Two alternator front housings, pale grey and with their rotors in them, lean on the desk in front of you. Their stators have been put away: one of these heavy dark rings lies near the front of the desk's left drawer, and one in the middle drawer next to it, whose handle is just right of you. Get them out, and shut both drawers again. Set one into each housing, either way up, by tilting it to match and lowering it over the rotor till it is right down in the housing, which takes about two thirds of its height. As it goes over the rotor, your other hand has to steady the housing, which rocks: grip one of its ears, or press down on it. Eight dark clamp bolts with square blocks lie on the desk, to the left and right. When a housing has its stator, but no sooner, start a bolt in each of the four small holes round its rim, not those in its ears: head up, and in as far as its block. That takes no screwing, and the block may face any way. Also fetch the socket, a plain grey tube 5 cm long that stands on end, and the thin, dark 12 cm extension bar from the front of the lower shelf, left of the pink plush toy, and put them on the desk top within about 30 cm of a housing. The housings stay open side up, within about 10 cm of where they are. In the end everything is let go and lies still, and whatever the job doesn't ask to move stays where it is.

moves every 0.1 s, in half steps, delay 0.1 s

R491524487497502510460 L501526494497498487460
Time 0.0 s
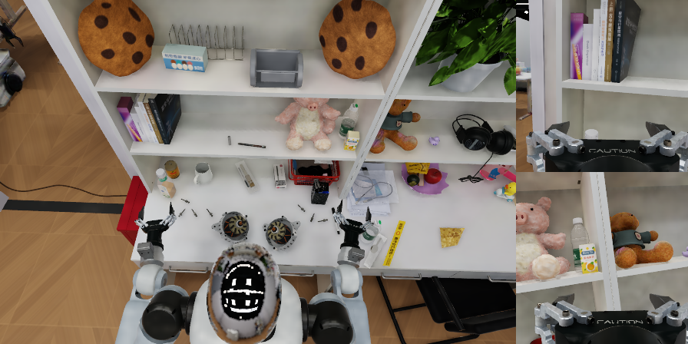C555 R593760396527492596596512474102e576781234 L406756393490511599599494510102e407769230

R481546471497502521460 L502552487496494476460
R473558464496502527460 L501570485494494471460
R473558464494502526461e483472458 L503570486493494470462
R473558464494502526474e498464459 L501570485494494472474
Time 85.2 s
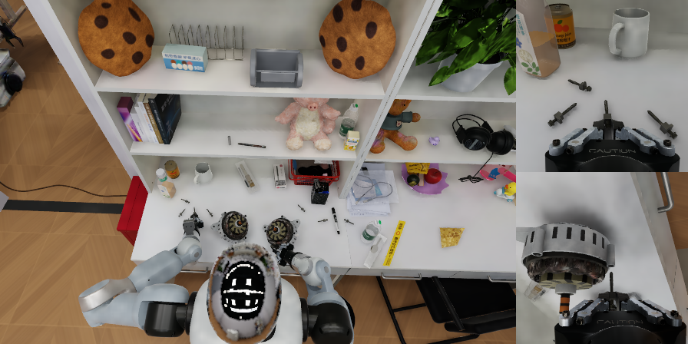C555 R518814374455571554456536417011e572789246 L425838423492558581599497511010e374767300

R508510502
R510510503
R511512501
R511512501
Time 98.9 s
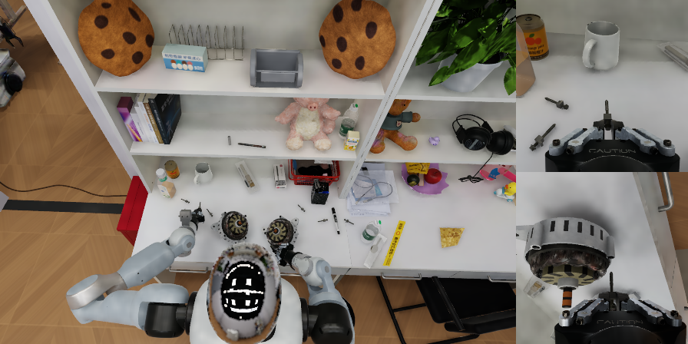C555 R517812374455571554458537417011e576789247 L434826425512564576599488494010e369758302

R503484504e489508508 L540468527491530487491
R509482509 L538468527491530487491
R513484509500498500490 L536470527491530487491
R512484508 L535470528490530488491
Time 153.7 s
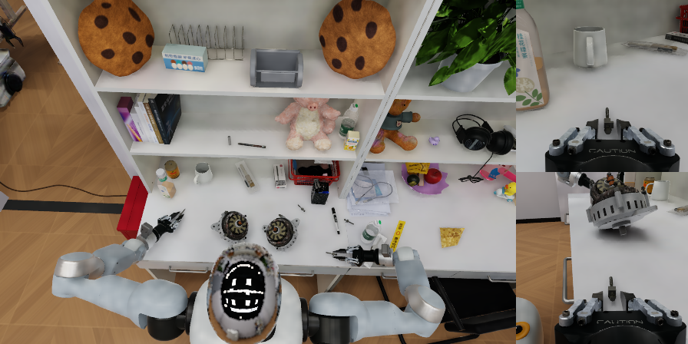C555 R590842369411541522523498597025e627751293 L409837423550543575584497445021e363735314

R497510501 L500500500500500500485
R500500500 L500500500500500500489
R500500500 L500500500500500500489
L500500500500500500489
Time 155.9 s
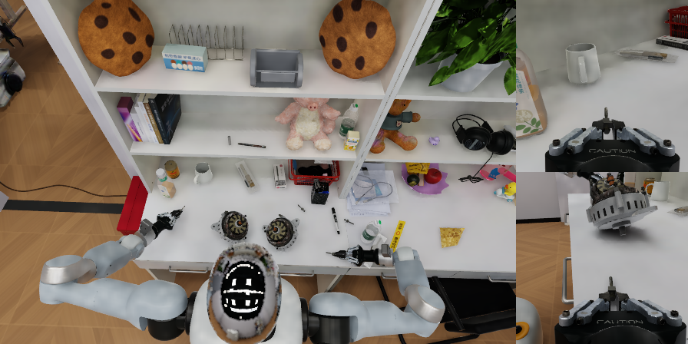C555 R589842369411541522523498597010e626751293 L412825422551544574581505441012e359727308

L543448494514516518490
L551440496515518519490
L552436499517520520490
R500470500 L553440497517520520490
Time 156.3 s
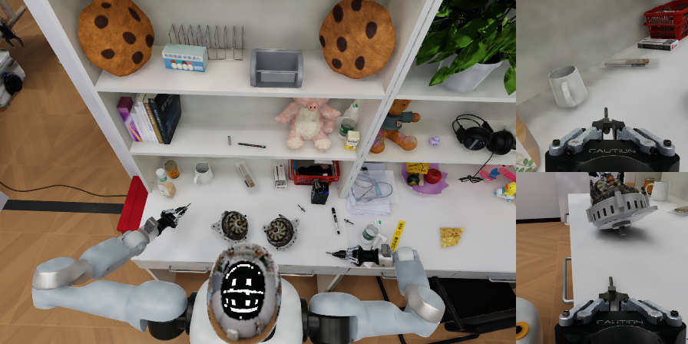C555 R589842369411541522523498597010e627750293 L421816420554545571571521433012e358723305

R498438499 L551440496517518520490
R488422497504498497491 L550450493514516516490
R474428489504496495491 L545456495514516513490
R466434483504494497491e519444467 L540464495511514514490
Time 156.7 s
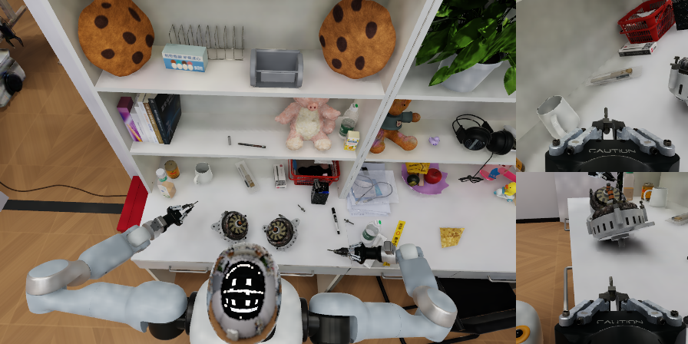C555 R589831368412542523523497597010e631742289 L431807418557545569558538428012e357720302

R462436481504492497491e515446469 L538466496511512514490
R460434482504492495491 L541468493512512512490
R459434480505492494491 L541470493512514512490
R471456486504494495491 L529478496508510506490
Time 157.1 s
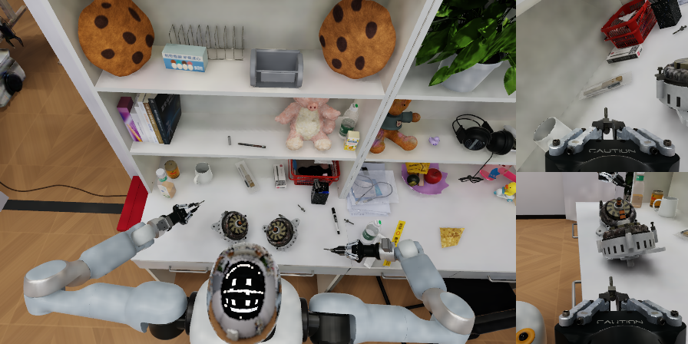C555 R582819365413545520519493598010e634730283 L439802416558547567546549426012e357719301

R469456485504494497491 L529480496507508508490
R464446482504496495491 L535482493509512513490
R459436480505494494491 L546474492512514512490
R469456482503494495491 L531482495508508506490e499510497
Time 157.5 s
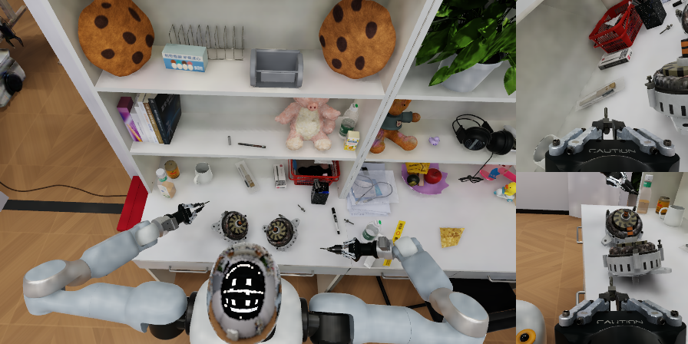C555 R576809362414547519516490598010e635718280 L445800414559548565535557426013e357719301

R464458491504496495491 L546482492511512510490e502514501
R457450497508498493491 L561484485514518518490
R466460497507496495491 L553482488508514511490
R463464502505498494491 L549490486510514512490
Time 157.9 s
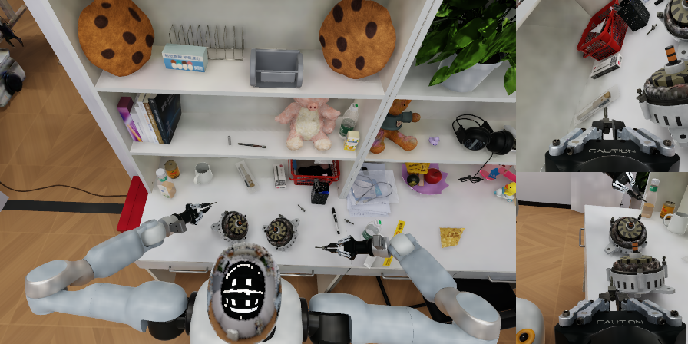C555 R570801361416550519513486598010e635707277 L453798412559550563523565428013e358721302

R454460508508502488491 L559492484515518519490
R440450517513500486491 L578490478515520519490
R437456520515500487491 L578492478514520518490
R435462528515504487491e496478498 L576494477513522520490
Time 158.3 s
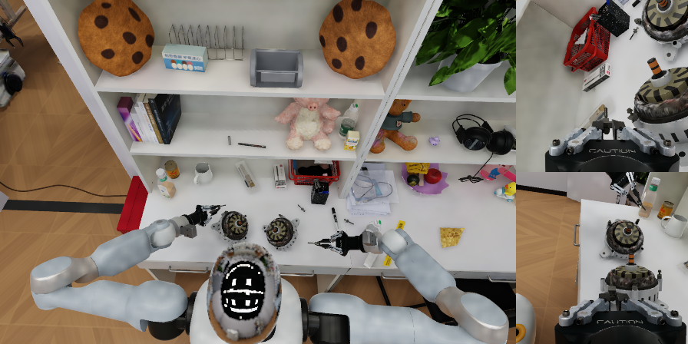C555 R561794364421556524514478597010e634701276 L464798408559552561505574433013e359724306

R436466531513506486491e497488501 L576494477514520520490
R436470531513504486491 L576492477515520519490
R435472533515504487491 L578494473514522518490
R433470536517504488491 L573494478513520520490
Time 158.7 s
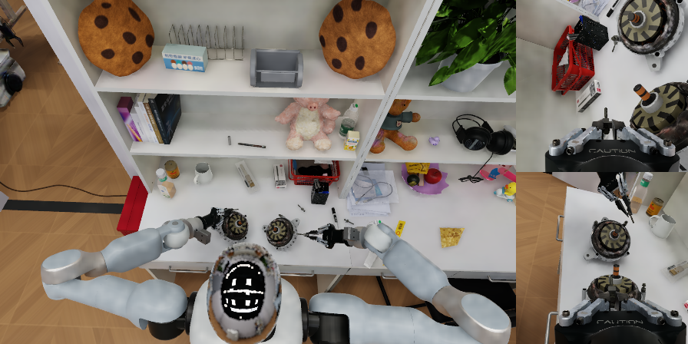C555 R550789371429562533516468593010e634701276 L478798404559555559483580442013e361728313

R433468536515504487491 L574496476513520520490e520534541
R433466536515506487491 L575494474514522520490e524536543
R432464538517506488491 L574494476514520518490
R431468535518504486491 L569496478514522520490
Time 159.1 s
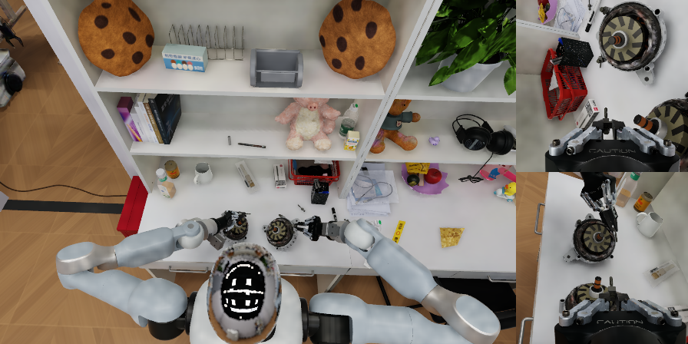C555 R539785380439566543516457589010e635716280 L492799399558559556463580454012e365733322

R431470537515504487491 L562504477515524523490
R428478538512502486491 L547510481517524524490
R430490539510500485491 L535518484517524524490
R433504536507494486491 L522524486516522526490
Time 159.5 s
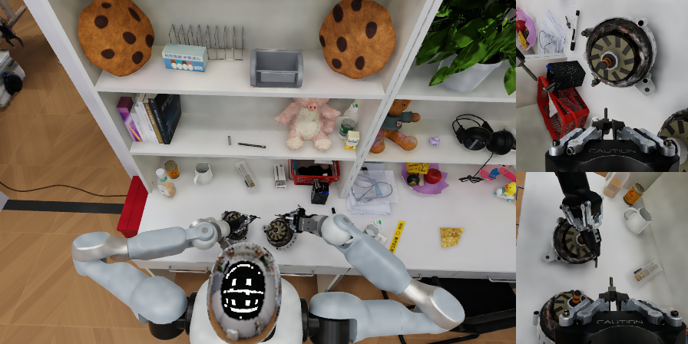C555 R527782388449569552514447584010e631738294 L502801396556562555443577471012e371736332

R458506517501496489491 L511516492508512515490
R471516523497500483490e510260621 L508516493509514513490e508506511
R489516519498504481490e499274602 L504512495508512511490e506506505
R488538530495502473490e462270628 L504520493508514515490
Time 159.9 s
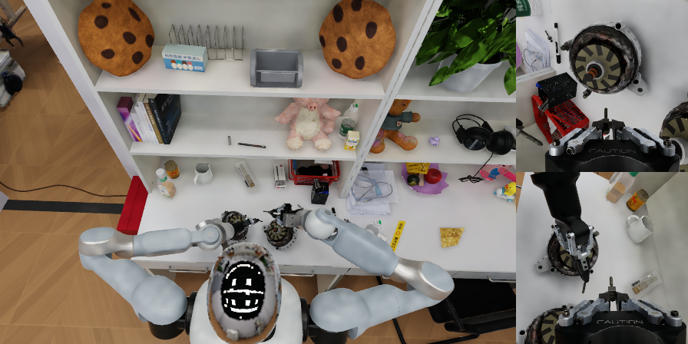C555 R516782392449570551508445583010e627731313 L504805394554564554431571485012e374736337

R496558545493502463490e425276644 L501528494515520523490
R500572554492500458490e397304646 L502534492516522526490
R506576556491498455490e383348630 L499536493516522526490
R498562550491494464490 L499536493516522526490
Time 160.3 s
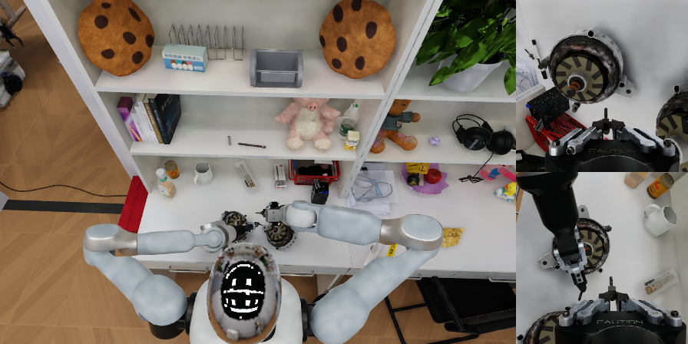C555 R510791397462581545496450587010e615701337 L504811392551567554420559502012e376736340

R481558535488494474490 L499538493515522528490
R474556534489494477490 L511546496511516519490
R475556532489492477490 L521550503506510510490
R486534524494496486490e420464536 L513536502502504505490
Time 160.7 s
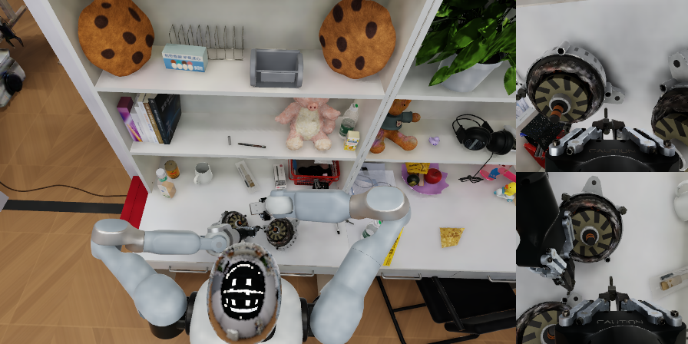C555 R506802404476590535482460590010e595691353 L505819392548569554413546519012e380737345

R489530522495498488490e422460528 L502512501e504514500
R493530523495498484490 Le498510495
R488532521495496487490
R492522516497498492490
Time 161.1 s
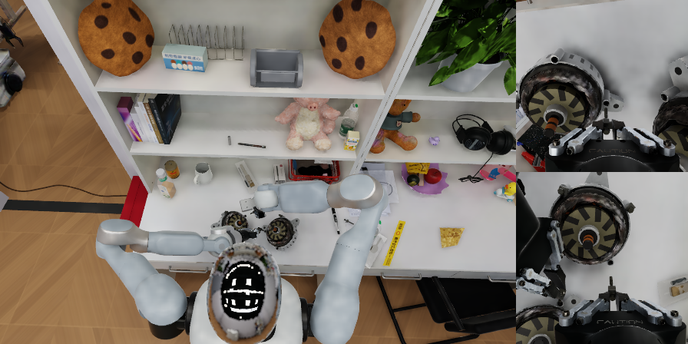C555 R502809407484594530476467591010e579686360 L506822392548569554413544520012e382740346

R496520509e451480509
R494518508e453476506
R500514509500500496490
R501512507
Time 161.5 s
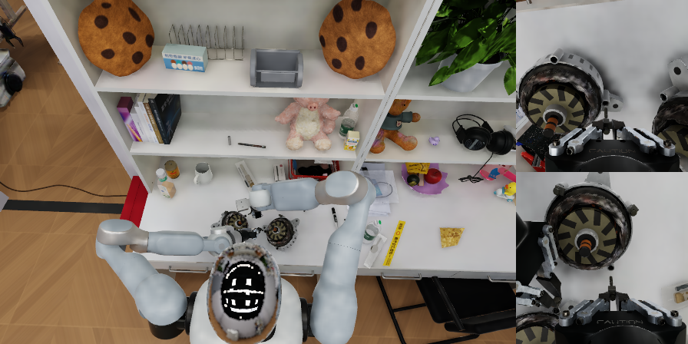C555 R500813409486595529474468591010e570685363 L505823392547569554413544520012e382740346

R496512505
R495514502
R496512505499500497490e473494505
R496510503e472490502
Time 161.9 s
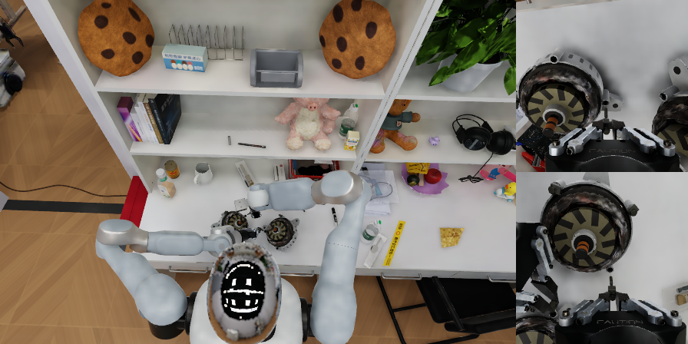C555 R498816409487595528474469592010e567686364 L505823392547569554412544520012e382740346

R502502505
R505500503
R504498502
hold
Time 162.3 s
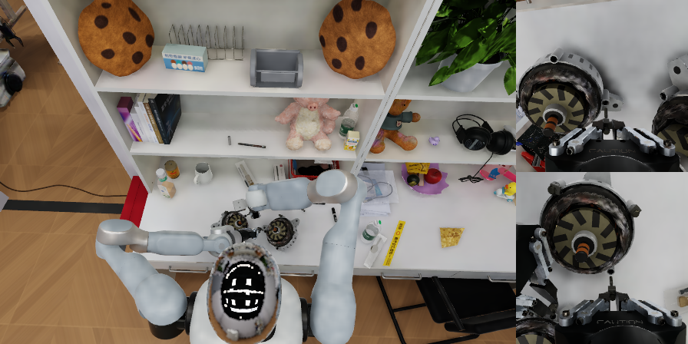C555 R498816410488595528474470592010e564685364 L505822392547569554412544520012e382740346

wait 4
R497504501 L504506502
R493510501 L507510504
R490512502 L509510500
R491510500 L510512498
R492510503 L511514501
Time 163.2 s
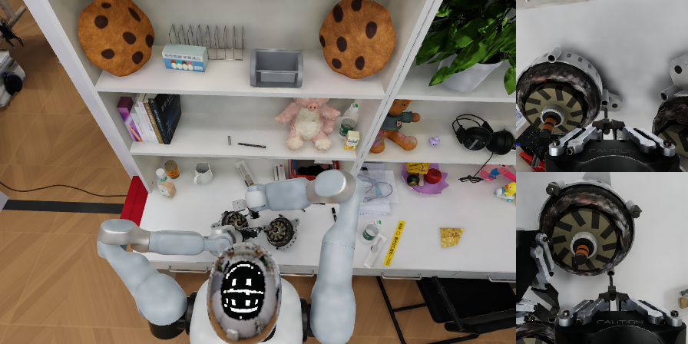C555 R497818410488595528474470592010e563686365 L506824393547569555412544520012e383740346

R492510503 L510514498
R494508504e486500502 L508510497
R495506502e486498502 L509510495
R496506503 L508510497
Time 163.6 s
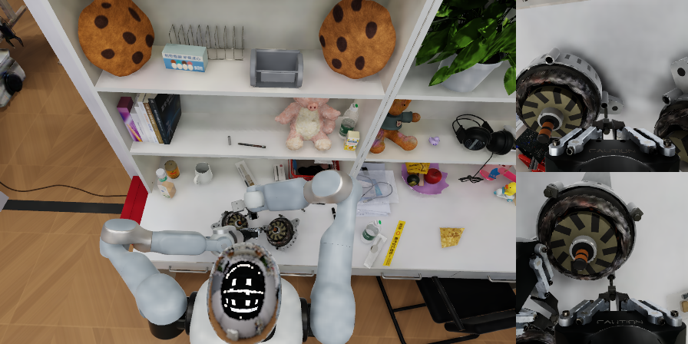C555 R496820410488595528474470592010e562687366 L507825393547569555412544520012e385742347

R494508504 L508512497
R492512503 L508512497
R500500500 L500500500
R500500500 L500500500500500500490
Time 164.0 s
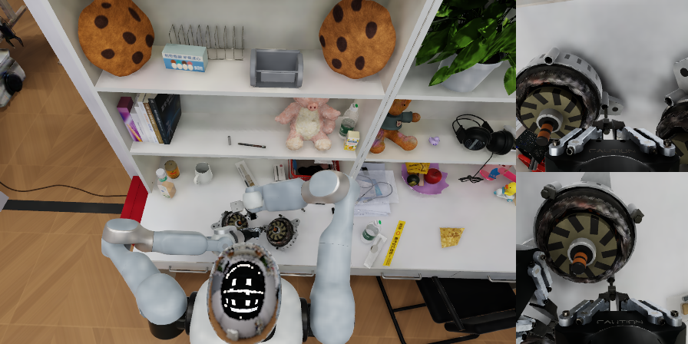C555 R495821410488595528474469592010e560687366 L508826394547569555412544520012e385742348

hold
hold
L504502495
L504502495
L504502497
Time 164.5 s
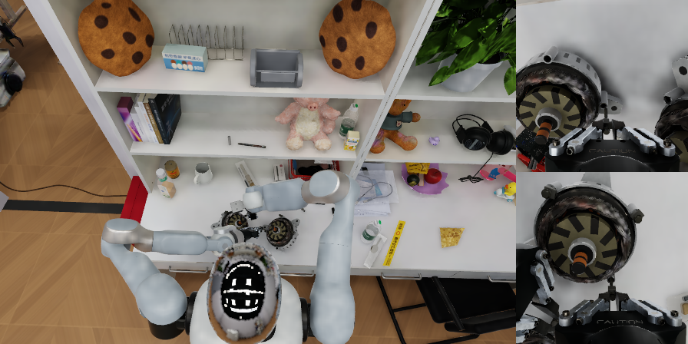C555 R495821410488595528474470592010e560687366 L507826394547569555412544520012e385742347

hold
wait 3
R497504501 L500500496
R495510502 L501498494
R493512501 L502498492498502499490
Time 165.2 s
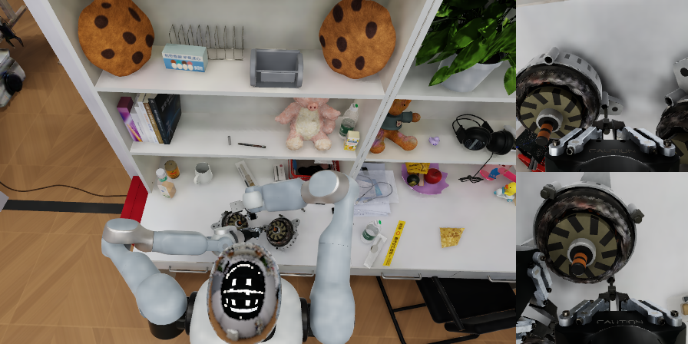C555 R495821411488595528474469592010e560688366 L508826394547569555412544520012e385742348

R495512502 L502496492
R494512504 L499498497
R494512504 L500500500
R497506501 L501502503
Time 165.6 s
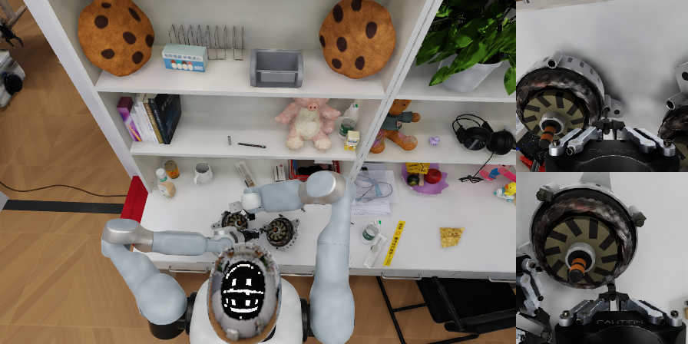C555 R493824411488595528474470592010e558690367 L508826393548569554413544520012e385742347

L501504503
L504506502
L505508503
L506510501
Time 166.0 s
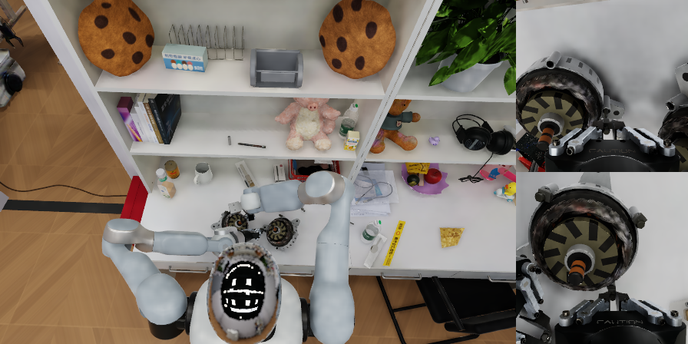C555 R493824411488595528474470592010e558691367 L509827393547569554413544520012e386743348

L505512503
L505508503
L505508503
L505510503
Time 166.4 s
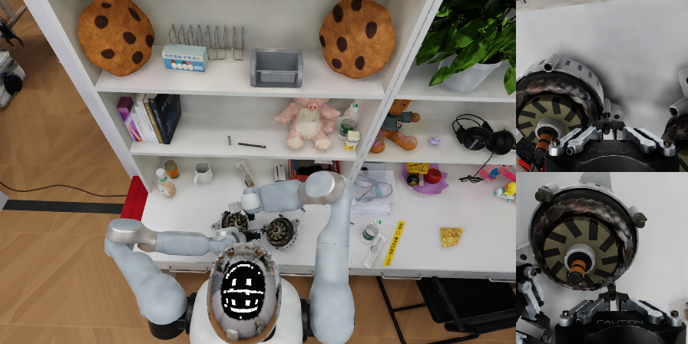C555 R493824411488595528474470592010e558691367 L510829393548569554413544520012e387744348

L504508502
L501504503
hold
hold
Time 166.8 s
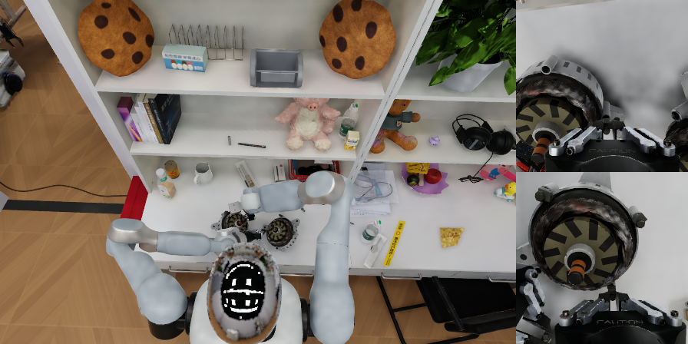C555 R493824411488595528474470592010e558691367 L510831394547569554413544520012e388745349

hold
L500498500500500500514
L500500500500500500508
L500500500500500500505
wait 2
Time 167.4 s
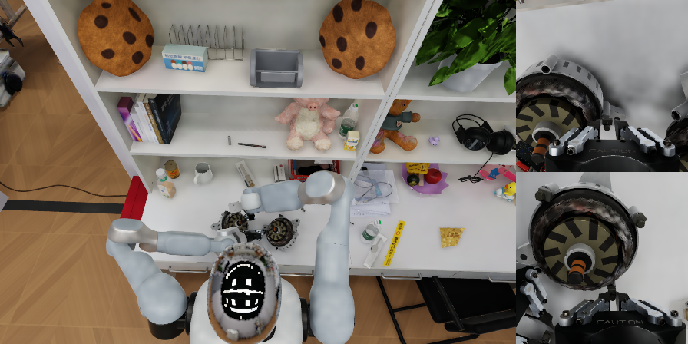C555 R493824411488595528474470592010e558691367 L510831394547569554413544520020e388744349

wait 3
L487476491
L470452483
L459442480495494491500
L460444478491490482500
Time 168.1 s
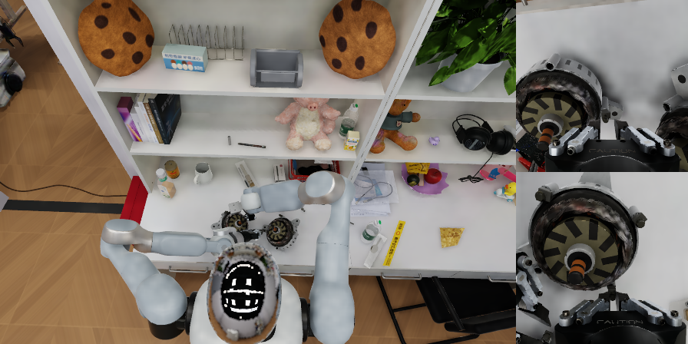C555 R493824411488595528474470592010e558691367 L506825391548569554413545519020e383741345

L456448476487486476500
L454448475487484471500
L452452476487484471500
L452452476485484472500
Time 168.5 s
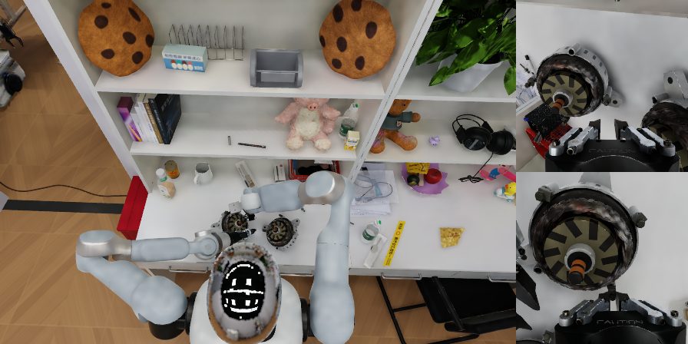C555 R493824411488595528474470592010e558691367 L498815387555565553421562506020e371735332

L452450479485484472500
L452450479486484473500
L452454476486482473500
L452454476485482472500
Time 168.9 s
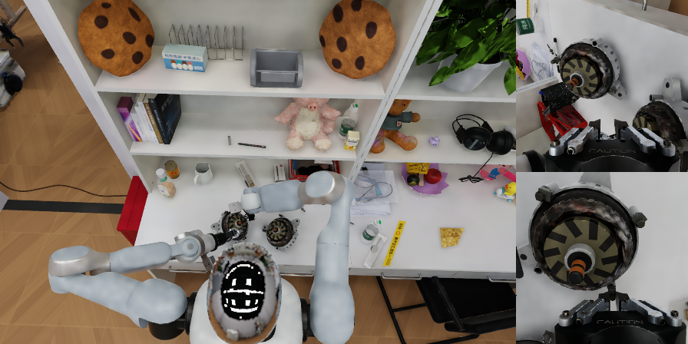C555 R493824411488595528474470592010e558691367 L489804382561559553436576489020e362727315

L452452476485484472500
L452450481486484473500
L453448482487486476500
L453444486487488476500
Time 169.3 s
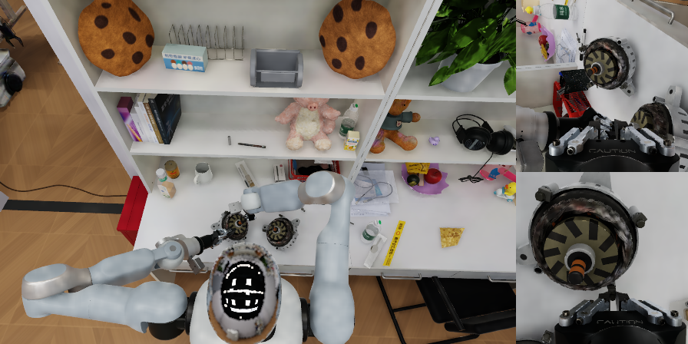C555 R493824411488595528474470592010e558691367 L479794377566552554455585473020e357718297

L450424498486494475500
L445406507486498475500
L447396530491502482500
L457398541494508490500e504478473
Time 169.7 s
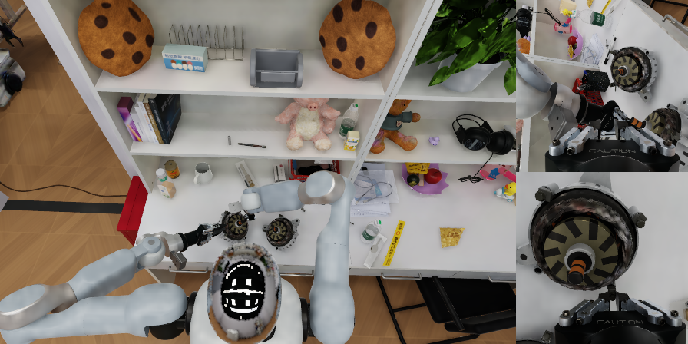C555 R493824411488595528474470592010e558691367 L470777376574545549472588461020e357709282

L466406557494506490500e500492504
L472422562488500488500
L481442562485494486500
L487450563483492485500
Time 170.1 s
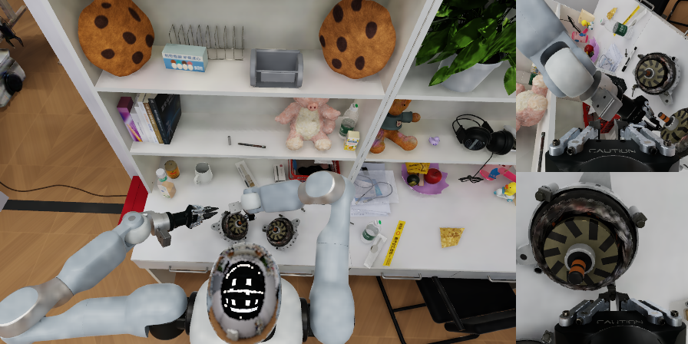C555 R493824411488595528474470592010e558691367 L465760386580542543480586453020e357709281

L491462564479488483500
L491466569478484480500
L494474566476482481500
L494478566474480481500
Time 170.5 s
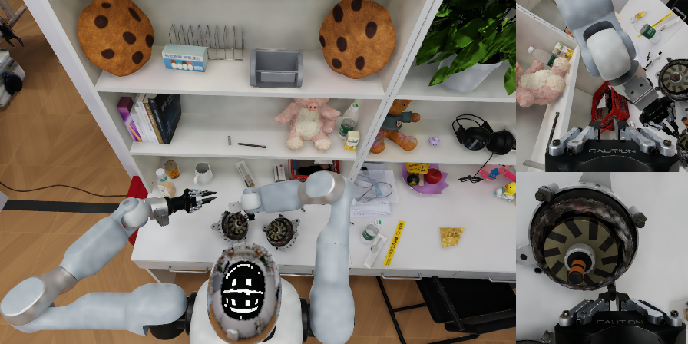C555 R493824411488595528474470592010e558691367 L463752399581538544497578438020e356713289

L498476564474480481500
L497478565475480483500
L498476564476482481500
L498478564476482481500
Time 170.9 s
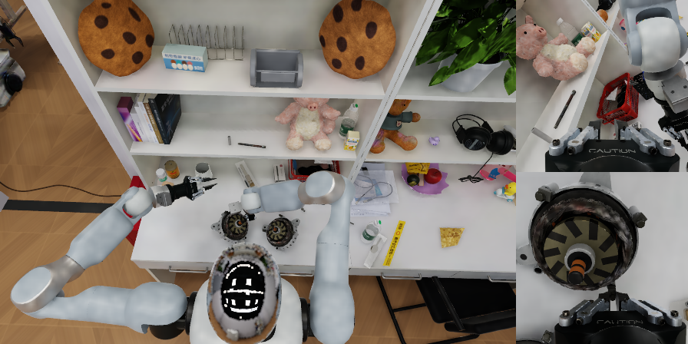C555 R493824411488595528474470592010e558691367 L463748412580536548517563424020e357717298

L495480564476480481500
L498476564474480481500
L497476565474480481500
L497474565476482481500e513530546
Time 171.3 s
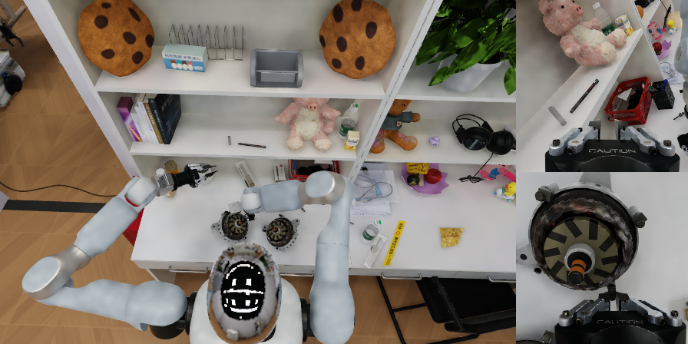C555 R493824411488595528474470592010e558691367 L463744426577536552536543417020e359721307

L497476565476482481500e516532546
L497476565475480479500
L495478564475480479500
L495476564474480481500
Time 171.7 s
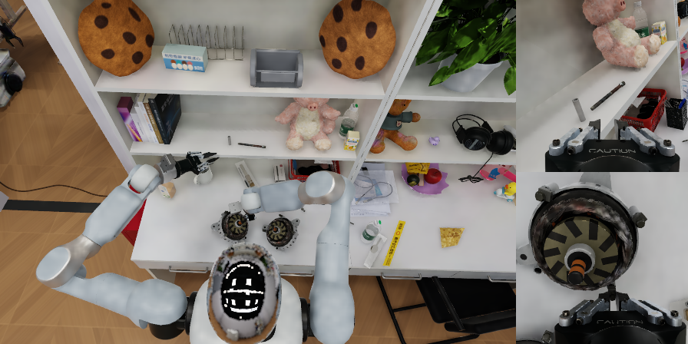C555 R493824411488595528474470592010e558691367 L462740439575535556552520417020e362726316

L496482540487488489500
L500486536491492491500
L500494540486488488500
L502492541487488489500
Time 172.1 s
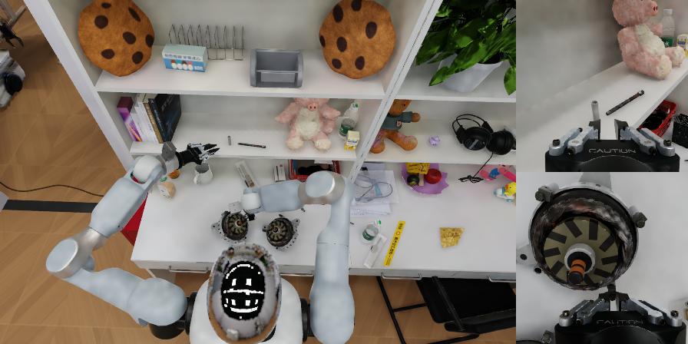C555 R493824411488595528474470592010e558691367 L462738449573536558561504421020e365728323

L499492524492494494500
L500500518
L503506517
L505512513
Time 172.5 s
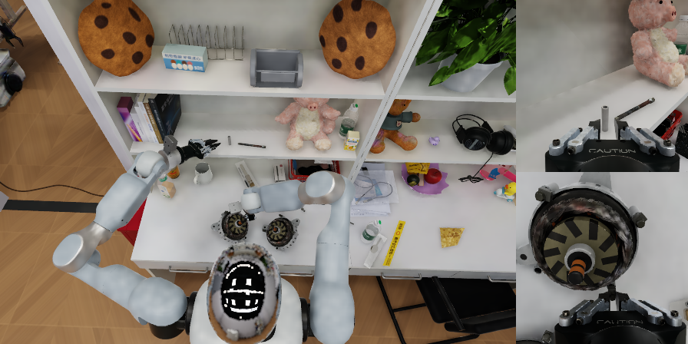C555 R493824411488595528474470592010e558691367 L462738454572536560564498424020e367730327

L504512511
L504512511e501490507
L506510510e503488508
L504510511
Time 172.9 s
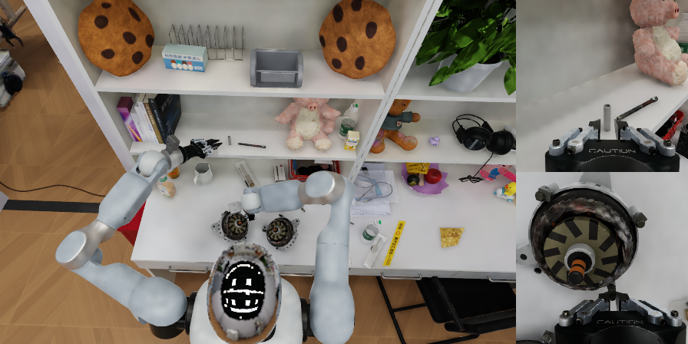C555 R493824411488595528474470592010e558691367 L463740456572536559564498423020e368730329

L503506508
L500502504
hold
hold
